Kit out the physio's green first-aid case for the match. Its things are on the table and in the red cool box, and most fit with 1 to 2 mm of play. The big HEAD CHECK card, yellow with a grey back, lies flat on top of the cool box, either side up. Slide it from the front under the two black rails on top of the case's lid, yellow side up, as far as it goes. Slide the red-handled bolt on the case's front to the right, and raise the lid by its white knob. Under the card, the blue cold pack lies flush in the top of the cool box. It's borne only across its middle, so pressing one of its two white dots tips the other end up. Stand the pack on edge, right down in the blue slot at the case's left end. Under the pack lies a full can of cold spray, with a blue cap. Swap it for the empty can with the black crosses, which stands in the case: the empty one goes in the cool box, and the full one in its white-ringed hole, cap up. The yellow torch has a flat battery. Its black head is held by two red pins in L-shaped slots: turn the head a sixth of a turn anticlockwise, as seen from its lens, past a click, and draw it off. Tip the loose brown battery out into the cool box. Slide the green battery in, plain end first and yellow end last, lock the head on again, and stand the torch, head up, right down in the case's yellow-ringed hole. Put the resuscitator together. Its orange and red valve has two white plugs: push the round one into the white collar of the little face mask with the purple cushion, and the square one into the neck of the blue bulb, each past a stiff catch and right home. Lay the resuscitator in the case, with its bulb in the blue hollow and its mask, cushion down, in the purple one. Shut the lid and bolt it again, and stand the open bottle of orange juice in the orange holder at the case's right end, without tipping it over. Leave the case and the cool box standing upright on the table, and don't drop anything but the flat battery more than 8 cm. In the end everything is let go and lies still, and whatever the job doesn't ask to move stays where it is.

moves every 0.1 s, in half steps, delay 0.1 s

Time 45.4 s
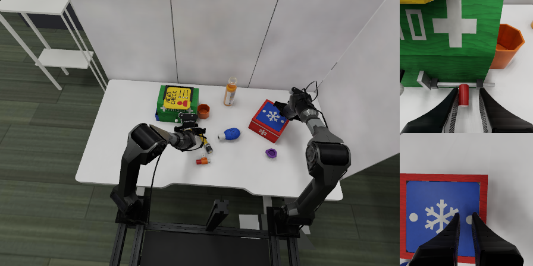C561 R601712385512594533581510442014 L492730390505566575600502492025

L513502494
L503498490
L492496487
L494486475
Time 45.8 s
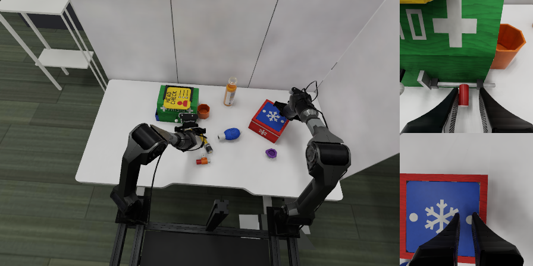C561 R601712385512594533581510442014 L491730390504566575600503493025

L495478463
L510468463499508496500
L521464469500510490500
L543466482496520475500
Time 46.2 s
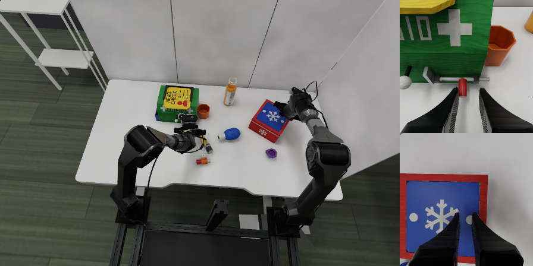C561 R601712385512594533581510442014 L492726386507565575600501490025

L566468492491530464500
L565474485479536463500
L554480480470536469500
L503492478463526490500
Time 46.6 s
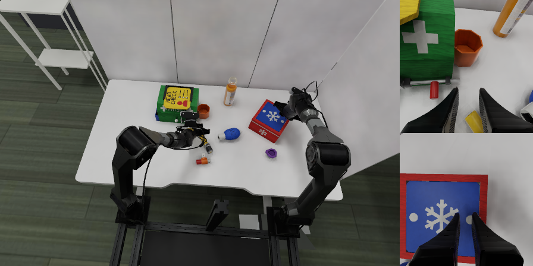C561 R601712385512594533581510442014 L502723384530567567595482475025

L455502479458516510500
L442506483467510515500
L442502493479498519500
L453496505493492519500
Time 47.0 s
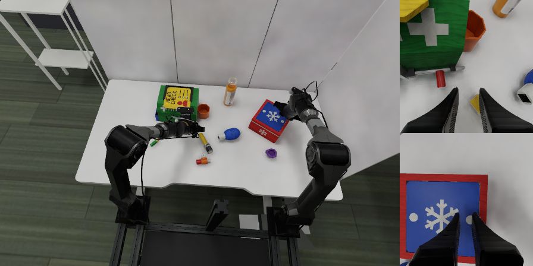C561 R601712385512594533581510442014 L497724382535580549593477472025

L420492518496482530500
L394484533501476535500
L379478538505472537500
L404484536506476529500
